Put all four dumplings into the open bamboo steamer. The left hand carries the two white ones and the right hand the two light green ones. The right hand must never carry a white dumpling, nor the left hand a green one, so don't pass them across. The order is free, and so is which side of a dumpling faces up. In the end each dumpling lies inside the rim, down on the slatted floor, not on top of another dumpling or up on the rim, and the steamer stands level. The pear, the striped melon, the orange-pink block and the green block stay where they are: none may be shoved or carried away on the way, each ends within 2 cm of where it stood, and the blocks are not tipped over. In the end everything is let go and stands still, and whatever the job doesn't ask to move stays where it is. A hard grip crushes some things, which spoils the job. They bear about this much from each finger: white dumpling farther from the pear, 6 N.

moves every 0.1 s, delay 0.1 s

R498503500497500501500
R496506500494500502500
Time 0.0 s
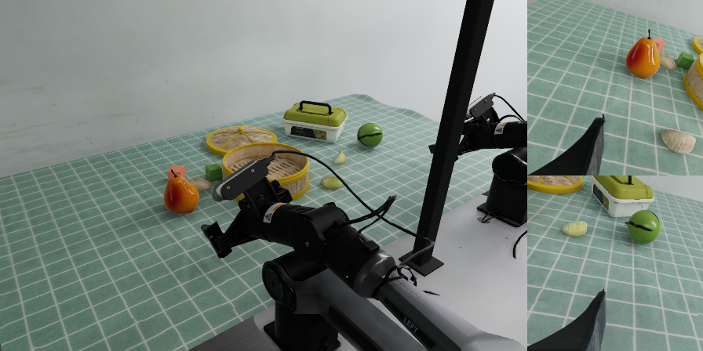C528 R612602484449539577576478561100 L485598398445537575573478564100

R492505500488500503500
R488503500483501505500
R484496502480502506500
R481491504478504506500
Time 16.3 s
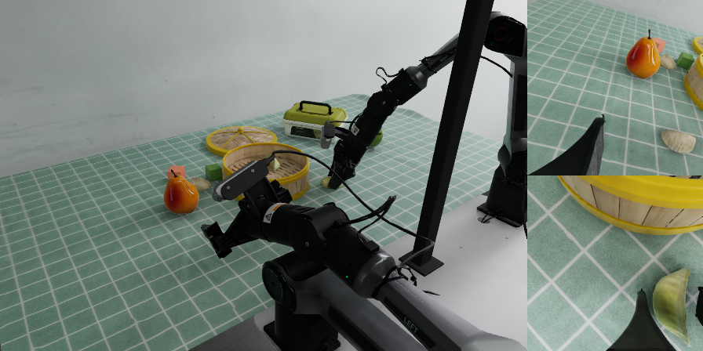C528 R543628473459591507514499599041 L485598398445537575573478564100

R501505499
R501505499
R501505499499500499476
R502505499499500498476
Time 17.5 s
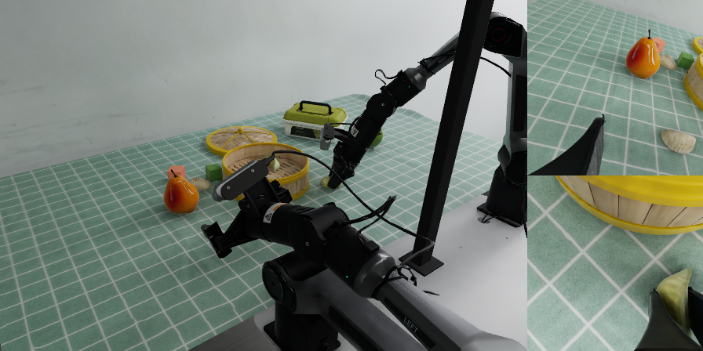C528 R544628473460592506515500599022 L485598398445537575573478564100

R503462498
R502455499
R501465500
R500478502
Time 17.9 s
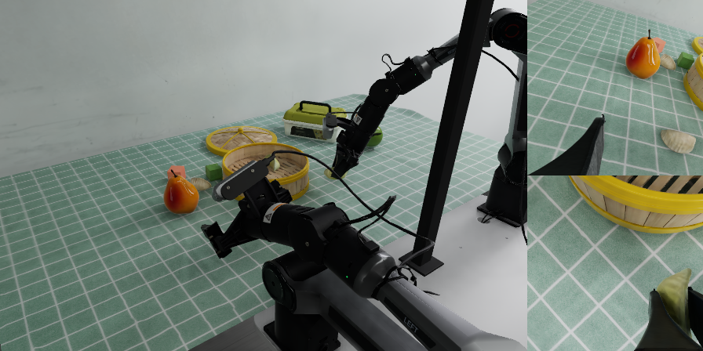C528 R545618472461592504513501599022 L485598398445537575573478564100

R500487502
R499490502
R499489502
R498489503502500503500
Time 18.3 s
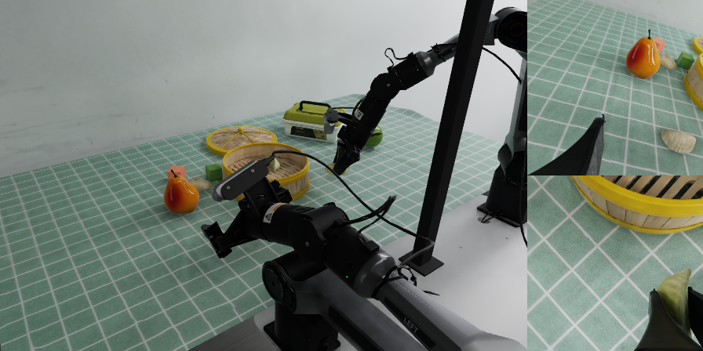C528 R545617472461592504513501599022 L485598398445537575573478564100

R498491502
R498494502
R499497501
hold
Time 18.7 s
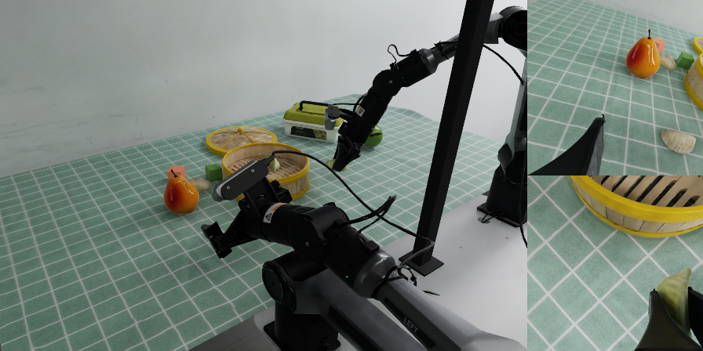C528 R545615472459591505513500599022 L485598398445537575573478564100

hold
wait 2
R500492499
R500484498
R486482499500501500500
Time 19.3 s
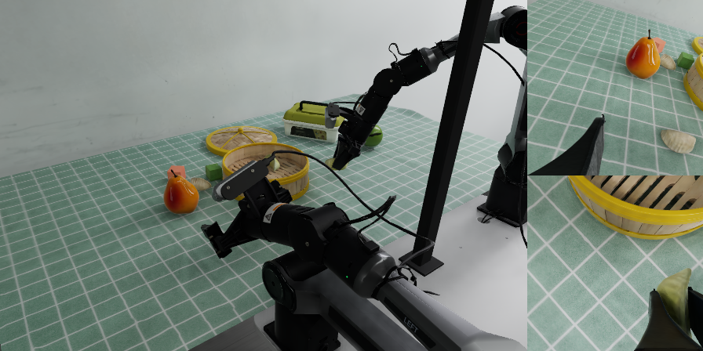C528 R545613473458591506514500599022 L485598398445537575573478564100

R472484499
R467489499
R464497498499501498500
R463502498
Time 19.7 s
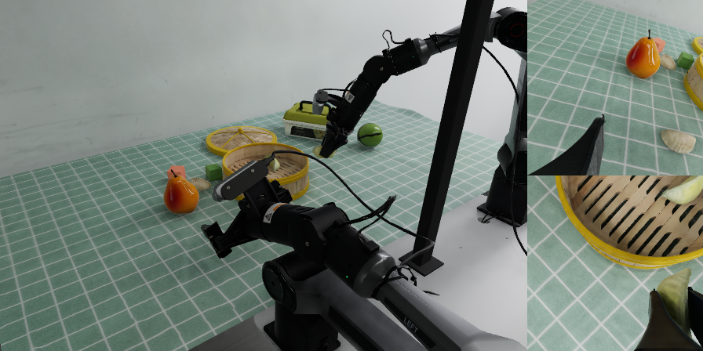C528 R534606474456590507516499599022 L485598398445537575573478564100

R460503498
R472504497499500498500
R472505497499501498500
R467507497
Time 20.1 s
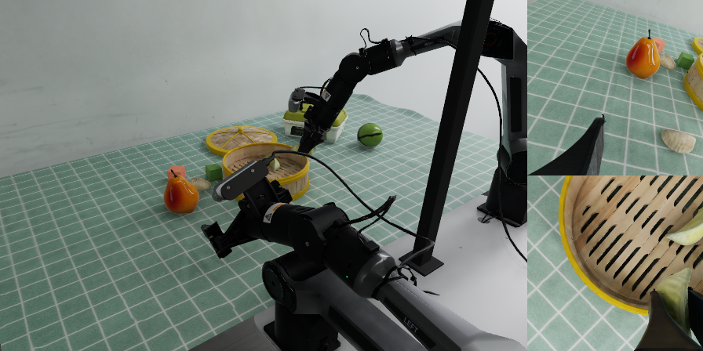C528 R522606475456590508517500599022 L485598398445537575573478564100

R461507497500501498500
R472507496
R472510496500501498500
R468513496499502498500
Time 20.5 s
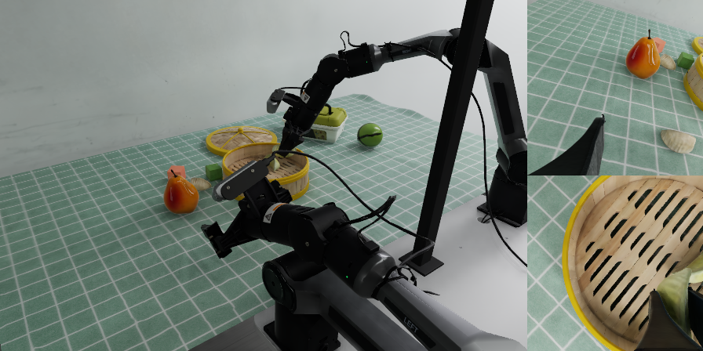C528 R510607475456590509519500598022 L485598398445537575573478564100

R461515496499502499500
R475513496
R478515495500501498500
R478516496
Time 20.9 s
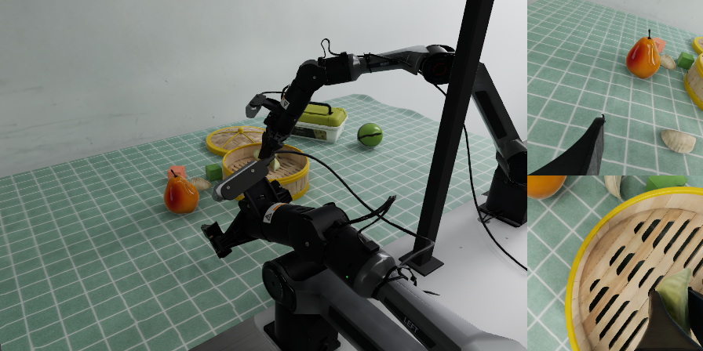C528 R499610476456589510521500598022 L485598398445537575573478564100

R476517496500501498500
R484515495
R489516496500501498500
R492515496
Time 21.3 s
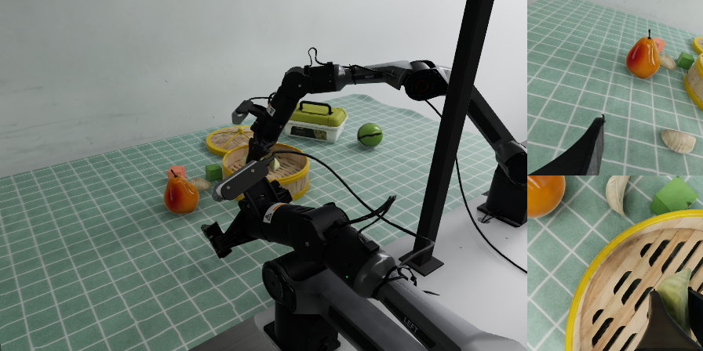C528 R492614476456589511523500597022 L485598398445537575573478564100

R492515497
R493514496
R494513496
R496513496
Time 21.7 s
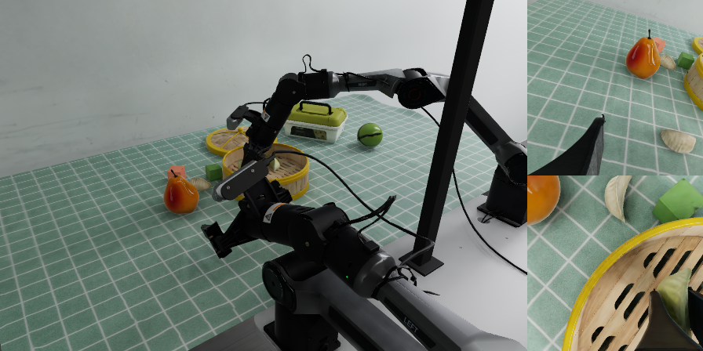C528 R489618476456589511524500597022 L485598398445537575573478564100

R498513496
R499514496
R499511496
R499508496
